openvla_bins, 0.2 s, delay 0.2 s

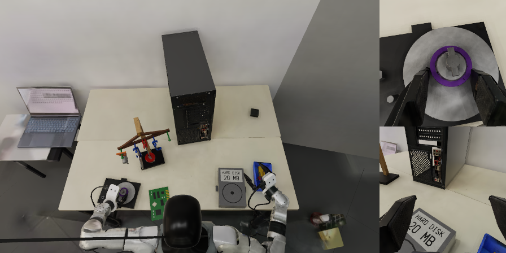R 282 196 1003, -52 -67 53, 85 -48 23, 81. L -333 335 1108, 23 -17 96, 95 26 -18, 43. Camera 1147, -3 -53 -85

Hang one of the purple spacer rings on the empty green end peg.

128 128 128 128 128 128 255 127 123 119 129 127 127 0
